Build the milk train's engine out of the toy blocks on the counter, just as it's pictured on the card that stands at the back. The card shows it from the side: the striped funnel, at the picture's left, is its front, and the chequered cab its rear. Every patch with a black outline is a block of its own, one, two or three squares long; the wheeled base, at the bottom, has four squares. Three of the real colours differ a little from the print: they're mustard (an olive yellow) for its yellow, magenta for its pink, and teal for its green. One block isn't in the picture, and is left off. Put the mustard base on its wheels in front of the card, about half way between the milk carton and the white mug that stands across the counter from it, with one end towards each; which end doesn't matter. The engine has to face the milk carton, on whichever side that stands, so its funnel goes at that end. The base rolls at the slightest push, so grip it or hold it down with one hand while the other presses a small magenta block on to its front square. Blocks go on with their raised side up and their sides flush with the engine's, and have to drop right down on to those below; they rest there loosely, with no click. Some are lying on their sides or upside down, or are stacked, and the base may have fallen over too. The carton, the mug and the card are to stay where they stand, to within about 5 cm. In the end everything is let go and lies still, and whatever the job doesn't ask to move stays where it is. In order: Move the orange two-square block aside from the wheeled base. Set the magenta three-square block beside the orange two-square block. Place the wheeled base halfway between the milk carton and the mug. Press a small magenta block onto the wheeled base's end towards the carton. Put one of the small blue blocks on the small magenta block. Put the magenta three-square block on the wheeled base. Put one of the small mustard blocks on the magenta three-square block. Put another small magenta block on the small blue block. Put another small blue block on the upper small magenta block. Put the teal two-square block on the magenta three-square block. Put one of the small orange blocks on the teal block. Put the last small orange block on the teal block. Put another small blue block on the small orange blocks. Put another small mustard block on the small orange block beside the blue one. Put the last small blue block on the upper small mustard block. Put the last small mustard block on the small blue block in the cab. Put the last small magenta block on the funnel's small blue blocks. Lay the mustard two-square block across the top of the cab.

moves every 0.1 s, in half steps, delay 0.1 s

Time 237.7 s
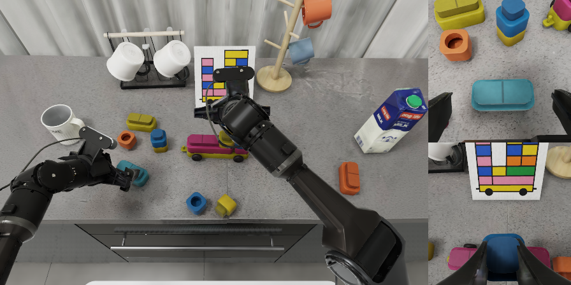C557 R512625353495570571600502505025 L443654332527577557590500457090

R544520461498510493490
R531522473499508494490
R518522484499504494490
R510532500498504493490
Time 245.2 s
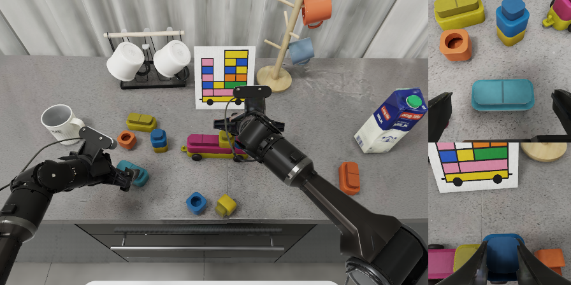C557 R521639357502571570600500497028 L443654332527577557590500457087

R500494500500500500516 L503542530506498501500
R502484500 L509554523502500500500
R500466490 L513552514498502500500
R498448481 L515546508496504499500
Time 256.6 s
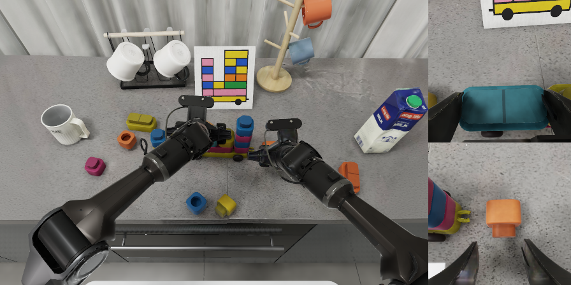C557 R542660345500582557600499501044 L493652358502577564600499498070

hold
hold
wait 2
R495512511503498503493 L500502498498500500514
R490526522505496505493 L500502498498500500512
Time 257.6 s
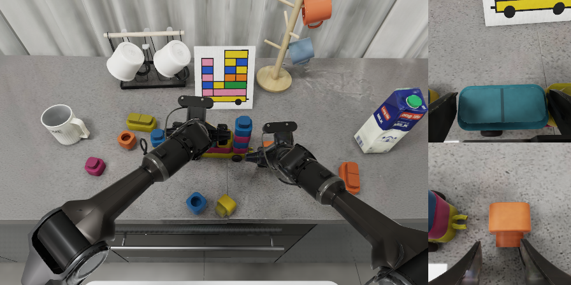C557 R541668349498582558600501502038 L492652357501578563600500498081

R508526508 L477438486496508501500
R507516506 L447444491489514503500
R505508503 L445458499488516505500
R505504503 L432476508489518503500
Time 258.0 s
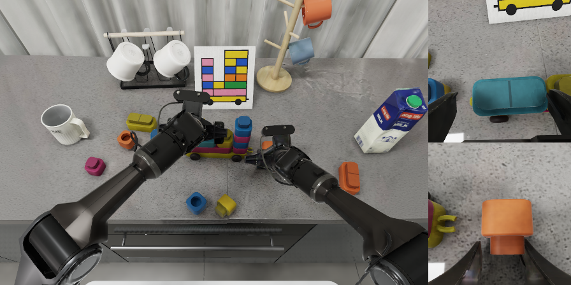C557 R542672350499582557600500501038 L486646355502582557600503493081

R506502501 L427490511488524499500
R506502501 L436496509488524497500
R504502501 L436504511493526496484
L437512512496526493484
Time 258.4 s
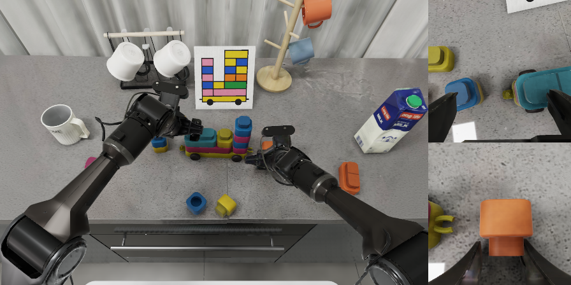C557 R542673350499582557600500502038 L473647356505587549598504482073

L456508512498522491491
L454508513503520486500
L447510514506520483500
L444510511509520480500
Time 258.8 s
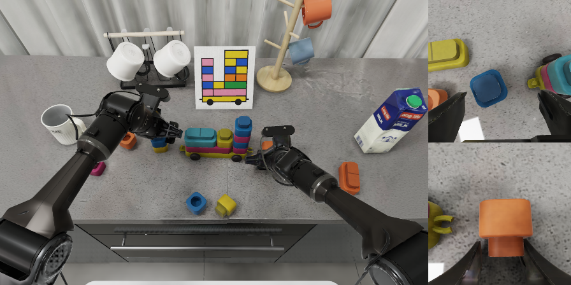C557 R542673350500582557600499502038 L462651355513589544595501470065

L441508514513516479500
R500498500500500500462 L449498516517510480500
R500498500500500500462 L454490520519506480500
R500498500500500500476 L458484521521504480500
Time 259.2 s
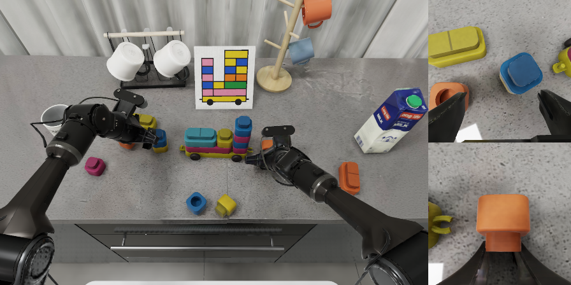C557 R542673350500582557600499502024 L451655355522587545593497462065

R500498500500500500476 L460480521521502482500
R500476500500500500476 L464480522522500485500
R500456500 L468482521520498486500
R495446486500490492490 L478488523517498488500
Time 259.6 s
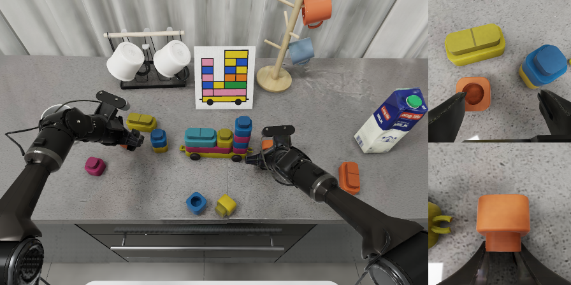C557 R542672350500583556600498502024 L442655356526582551591497459065

R488444474502478484490 L488492524515496487500
R481454460501466478490 L494494523514496487500
R476464455500460473490 L494494523513494489500
R478470454501460471490 L494494523513494489500
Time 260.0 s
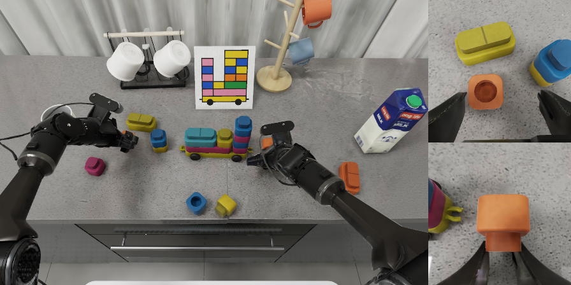C557 R541664346500582557598489516024 L439657356526581553591498458065

R483478453501460469490 L494494523511494488500
R487482452502460467490 L495492521511492488500
R491484454502458466490 L497490522509492488500
R492484457502458466490 L499490520509492488500
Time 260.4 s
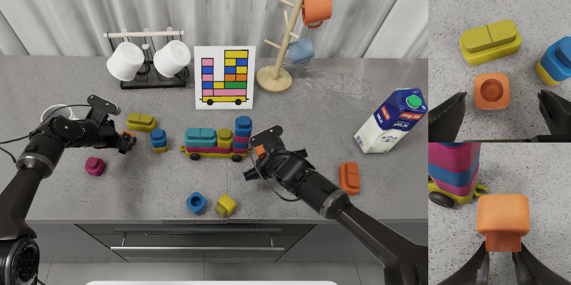C557 R538660338500581558589474537024 L438658357526579555590500457065

R493486461502460466490 L499490520509492488500
R493486468504460466490 L499490520507492489500
R494486472505460464490 L499488520507492489500
R493486478505460464490 L500488518506494491500
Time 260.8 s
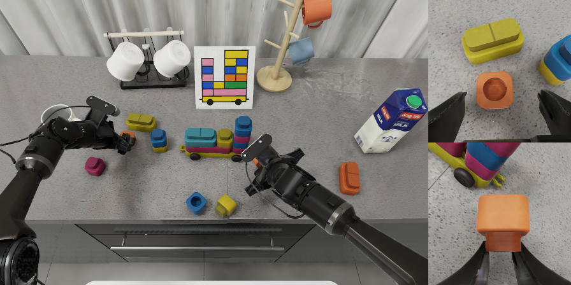C557 R536657333500580560574460554024 L437659357526579555591500458065

R492486482505460462490 L498490518506494493500
R491486487505460462490 L496492517506494493500
R490486491503462462490 L496492517506494493500
R489482495505462462490 L498492518506494493500
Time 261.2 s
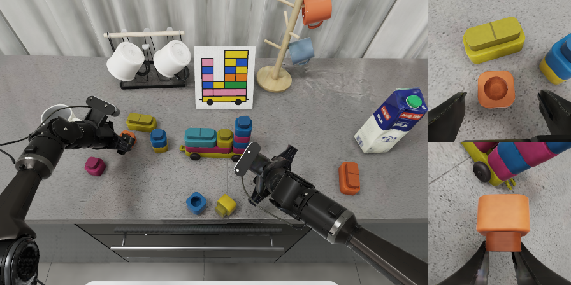C557 R534655331500579562552447567024 L437659357525579555590501457065

R485478501505462462490 L498492518506496493500
R483478504508462461490 L500490518506494493500
R482478508508462461490 L500490518506494491500
R481482512506464458490 L502490519506494491500
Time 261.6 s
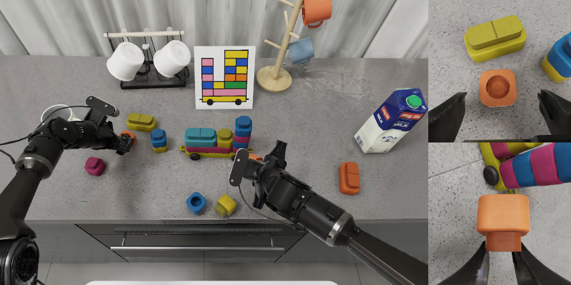C557 R531651331500576565527437573024 L436659357524580555590502457065

R478484513506464458490 L502490517506494491500
R477484517506464458490 L503494513504496493500
R477484519506464458490 L502496509
R474484521507464456490 L501496504
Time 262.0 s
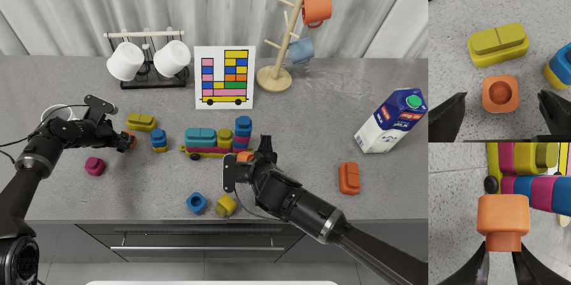C557 R527648333500574567499433574024 L436658359526578558591500459065

R475482519507464456490 L501496502
R475482519507466456490
R475480519508466457490
R475480519508466457490
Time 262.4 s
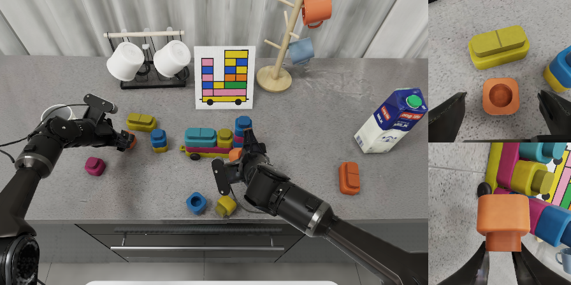C557 R522646336501572570471434569024 L436658359526577558591500459065

R475478519509466455490
R475476519509466455490
R475476519509468455490
R475474519509468455490
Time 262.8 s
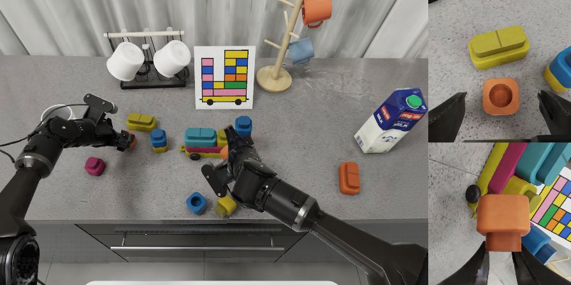C557 R517643339501569572446440558024 L436658359526577558591500459065

R475474517509468455490
R475472517511468455490
R476470515511470453490
R476468515511470453490
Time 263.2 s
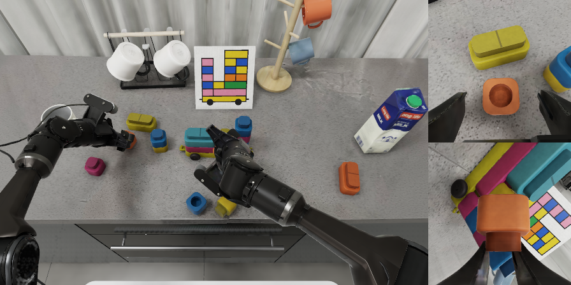C557 R511640341501566575425451544024 L436658359526577558591500459065

R476466515511470453490
R476464513511470453490
R476464513513470454490
R478464513513472454490
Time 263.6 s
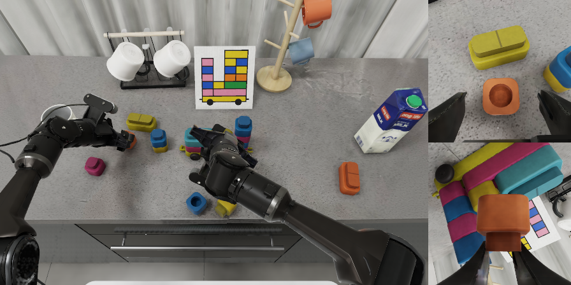C557 R505637344501563578410467527024 L436658359526577558591500459065

R478464513514472452490
R478468513512474451490
R480472516511474453490
R490484516510482465490
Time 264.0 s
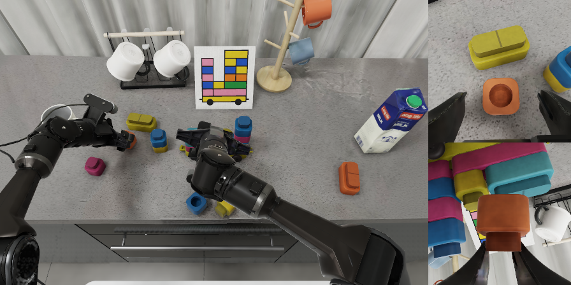C557 R499635346501560580401487510024 L436658359526577558591500459065

R498492516508490475490
R504494515508494483490
R504492515507496487490
R506490516509496490490
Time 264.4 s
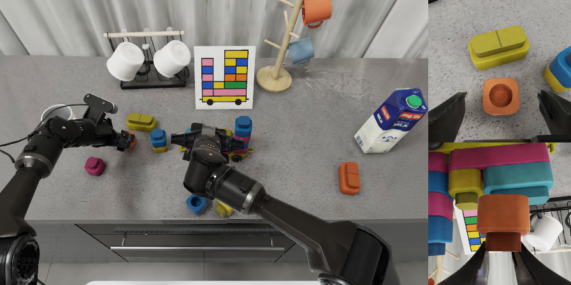C557 R497637348501560580400495505024 L436658359526577558591500459065

R508490516509498490490
R508490516509498490490
R511490513507498489490
R512486509506498491490
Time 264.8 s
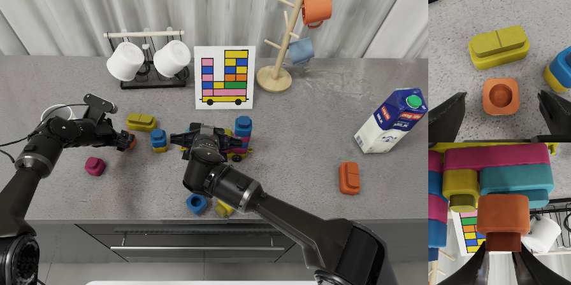C557 R497639349501560580400496504024 L436658359526577558591500459065

R513482507506500491490
R513482505506500491490
R513480505506500493490
R514478503508500494490
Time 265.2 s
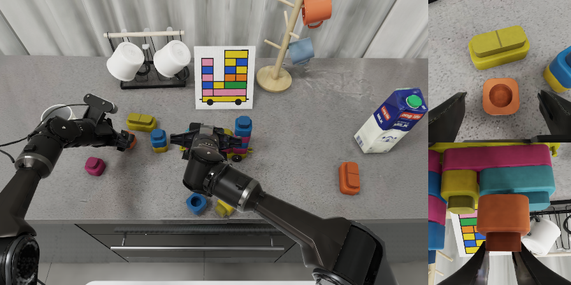C557 R497640350501560580400498503024 L436658359526577558591500460065

R514480503507502496490
R510482500505502497490
R509488498
R507492498
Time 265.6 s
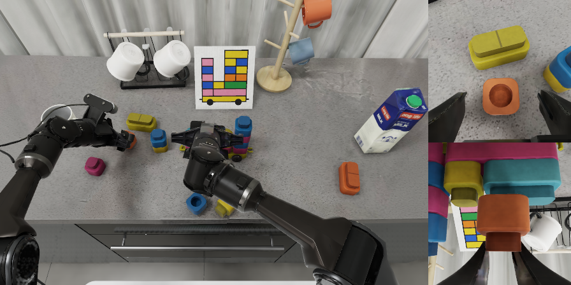C557 R498638350502558582400500503024 L436658359526577558591500460065

R502494499
hold
hold
hold
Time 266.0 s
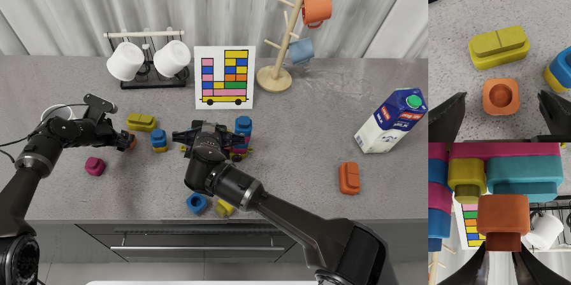C557 R498637350503557582400500503024 L436658359526577558591500460065

hold
R496502516
R495506530499498498490
R495508536
R493514529
R490516524
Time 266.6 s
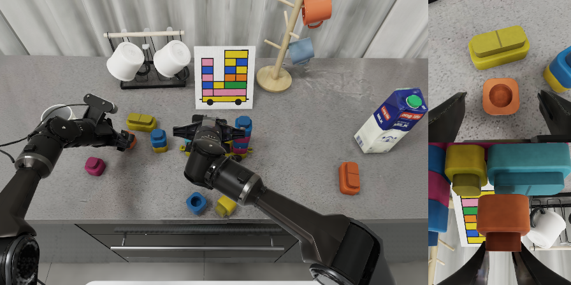C557 R499636355504557582400502503024 L436658359526577558591500460065

R489514520
R489512520
R489512520
R490510516
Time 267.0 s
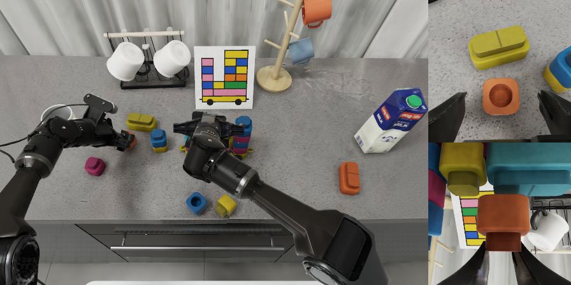C557 R499637358504557582400502504024 L436658359526577558591500460065

R491514510497496503490
R493518504499496506490
R491518502499496506490
R492514500
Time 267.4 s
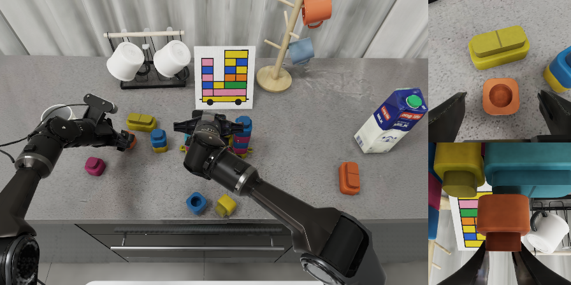C557 R498639358503558581400502503024 L436658359526577558591500460065

R494504501
R496502501
R496502501
R496502501
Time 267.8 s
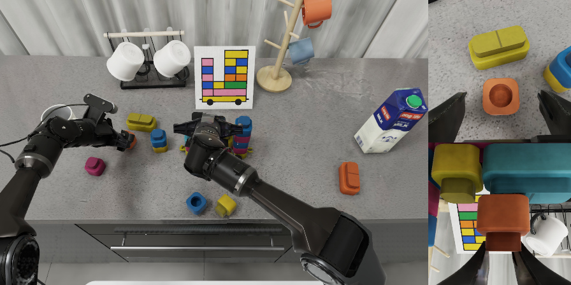C557 R498640359503558581400502502024 L436658359526577558591500460065

hold
hold
hold
hold
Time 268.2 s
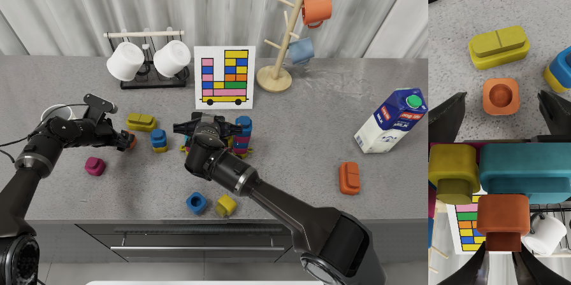C557 R498640359502558582400501502024 L436658359526577558591500460065

hold
R498508500
R498514501499500498490
R497518503
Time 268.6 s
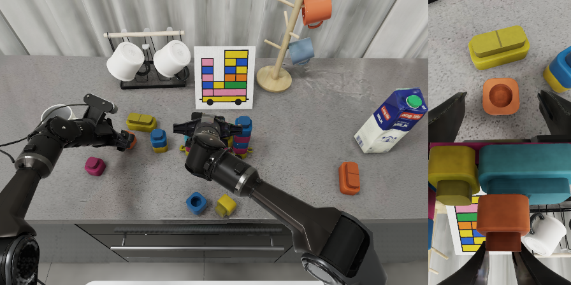C557 R497641359502558581400500502024 L436658359526577558591500460065

R495520503497500495490
R495520503
R498522501499500496490
R500522500502500499490
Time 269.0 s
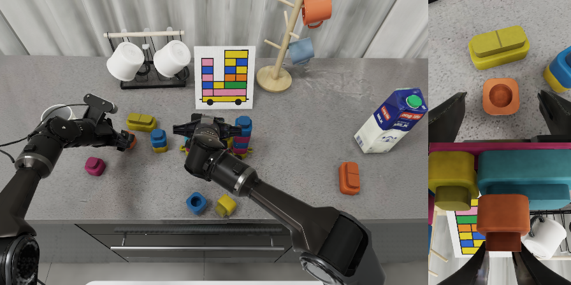C557 R497642359502559581400501502024 L436658359526577558591500460065

R500518500
R500508502
hold
hold
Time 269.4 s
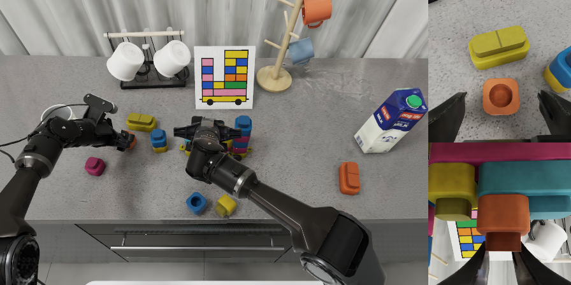C557 R497644359502558581400500502024 L436658359526577558591500460065

hold
R500502500500500498521 L497516512502498500500
R500502500500500498521 L494530523505496503500
R500494500500500498517 L496548524
R500484500 L502564517500498502500
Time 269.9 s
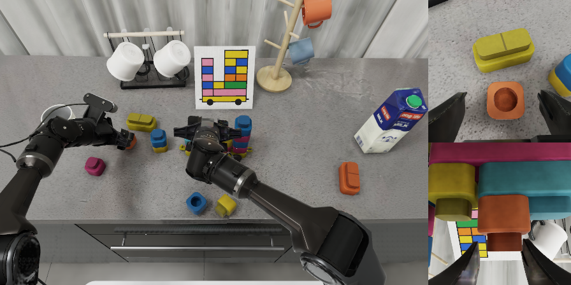C557 R497644359502558581400500502044 L435660362524576561592502462065

R499464485 L511564507494502499500
R498448473 L512556503494504499500
R504452466495508511500 L511540498
R507462465490512522500 L509530498
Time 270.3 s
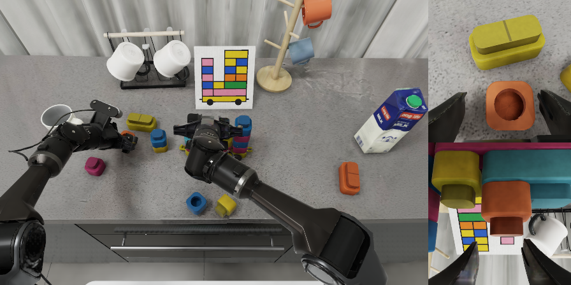C557 R498639357502558582400500503044 L436668363525577559592500461065

R511482470488518532500 L507522498
R514494477487524538500 L505518495
R514504483484526541500 L505516495
R518512486482528541500 L506514493
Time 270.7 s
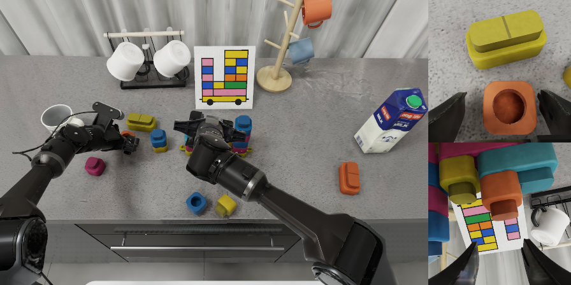C557 R499635352500562578403482514044 L436669364525576559592500461065

R518516486482528541500 L506512493
R516516485484528541500 L506512493
R512514484484528541500 L504512493
R510514486484526541500 L503510495
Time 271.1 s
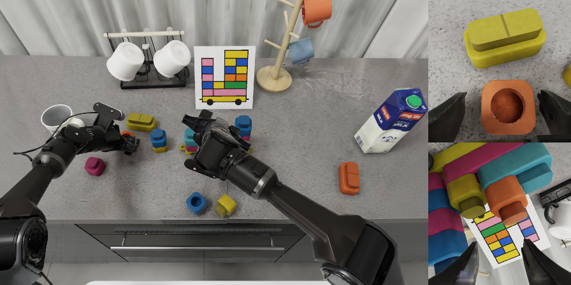C557 R503637350499568573412464532044 L437670363525577559592500461065

R505514487484526541500 L502506499498502501460
R503514486483526543500 L502504499498500500460
R501512486483528543500 L500502500498500500460
R499512485483528543500 L498500500498500500460
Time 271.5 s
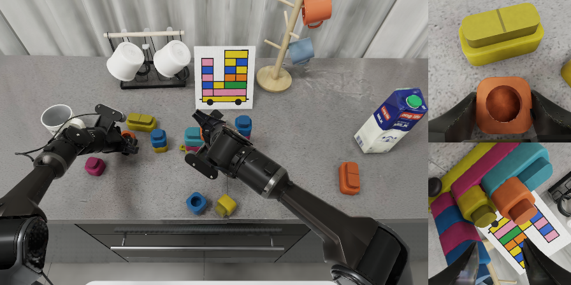C557 R506638348496572569427451547044 L437671363525577558592500460041

R497510485483528543500 L500476500500500500460
R497512485481528543500 L500454502500500500460
R496512485481528543500 L493452502505506514490
R494510484481528545500 L487454503512512526490
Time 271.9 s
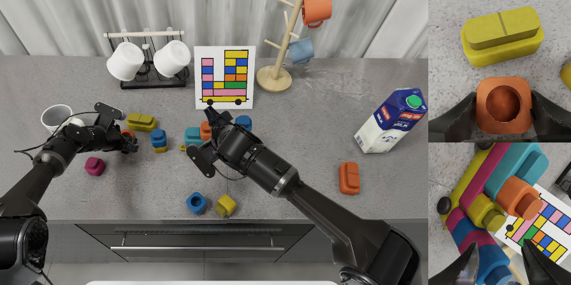C557 R508639346493576564446443562044 L437668363524578557592500460041

R492510484481528545500 L484462506518516537490
R491510486481530545500 L485466513523518541490
R489508485481530543500 L483466519528518544490
R487508485481530543500 L483466519530520544490
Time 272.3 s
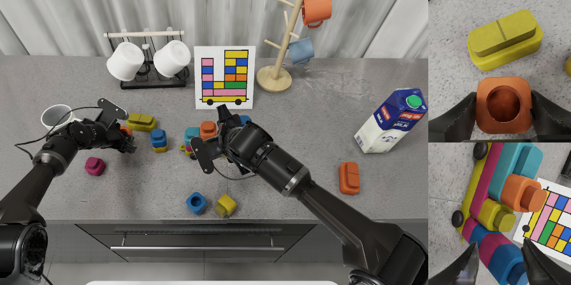C557 R510639344489579560470440574044 L435665364515577561585521452041

R488508483481530545500 L487466518530522544490
R488508483481530545500 L491464518530524544490
R485506484481530545500 L495460519530524544490
R483506486479530544500 L497456520532524545490
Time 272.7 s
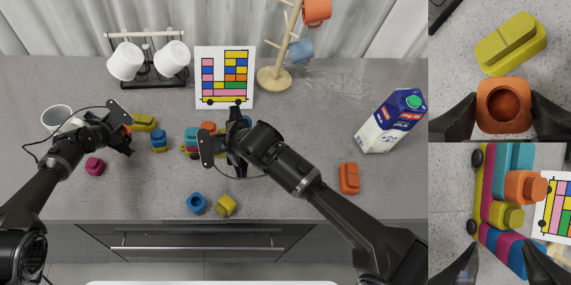C557 R511640341485581556494443582044 L435664365508572568572544445041

R481504485479530544500 L501452521533526543490
R481504483479530544500 L505448522535528543490
R480504483479532544500 L511446521535528543490
R479502485479532544500 L516444518535528542490
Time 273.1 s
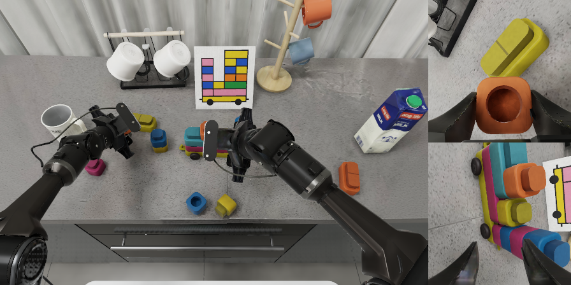C557 R513640338480583552518451585044 L436661367504565576552563442041

R479502487477532544500 L522440518536530540490
R479500487477532544500 L527438517536530538490
R477500484477532544500 L534438514538532538490
R475500484477532544500 L536438513538534538490
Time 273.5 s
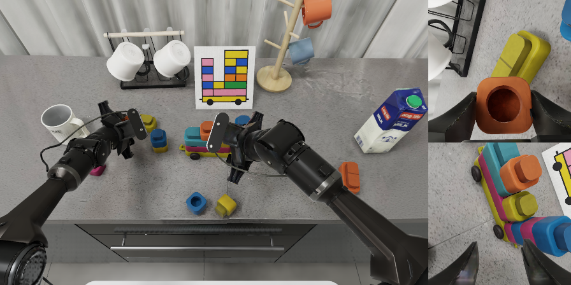C557 R513639336475584549541463584044 L440657368505557582529578444041

R475500486477530546500 L543436510539534536490
R474498488477530546500 L546434507539536536490
R472496487475532545500 L550434504539536534490
R470496487475532545500 L555436501539538532490
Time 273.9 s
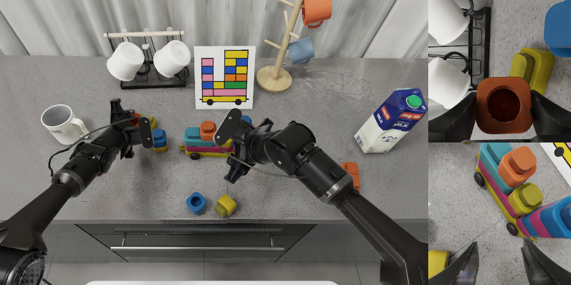C557 R514639333470584546560480577044 L446652369511548587505587452041

R471496485475532545500 L561436496539540532490
R471496485475532545500 L566438491540540530490
R470492487473532545500 L569440486538540528490
R470490489472532547500 L572440483538540528490
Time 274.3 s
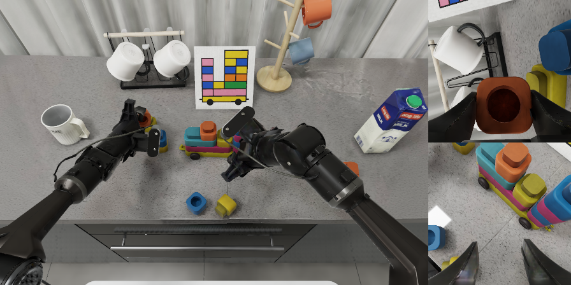C557 R514638330465583543575498566044 L454648367521538590482592465041

R470490489472530547500 L573444479537542525490
R468492488473530545500 L576444473537542525490
R467490490473530545500 L578448468537544524490
R467488492473532545500 L579452462537544524490
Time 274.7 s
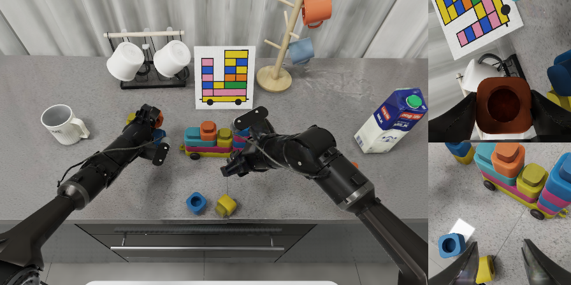C557 R515637328459582540584517552044 L464644364535531589463591483041

R467486492473532545500 L580456458536544521490
R467486492471530544500 L581458454536544521490
R467486492470530546500 L581460448535546519490
R467484492470530546500 L580462443535546519490
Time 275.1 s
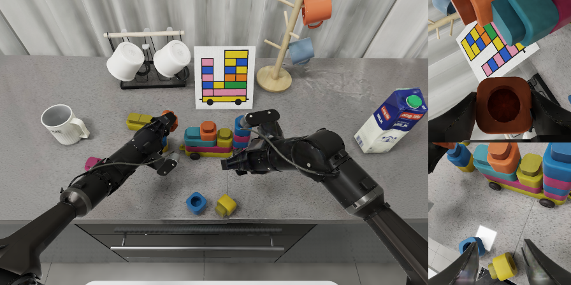C557 R514635326453580538587535534044 L475642358550524583450586505041

R466484494471530544500 L577466436533546516490
R468482496471530544500 L576468432531546516490
R470482497471530544500 L573472427530546513490
R470482497471528544500 L572476425530546511490
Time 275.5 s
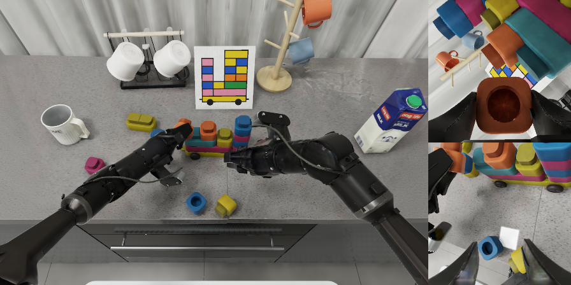C557 R515633323448577537585551515044 L486640348566521573444578528041

R469482499471528542500 L569480420528548511490
R469482499472526540500 L565482419529546509490
R468484503477520534500 L548484440519534505490
R470486505480516532500 L540486444518530502490
